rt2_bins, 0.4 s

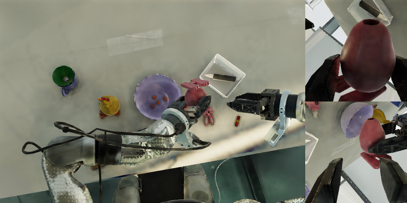R 258 -198 180, 33 75 -57, -32 66 68, 45. L 282 -114 148, 55 -68 -49, 28 70 -65, 54. Camera 146 16 822, 21 -3 -98, -16 -99 0

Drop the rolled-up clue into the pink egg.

0 119 115 104 97 164 98 116 134 127 128 90 171 136 214
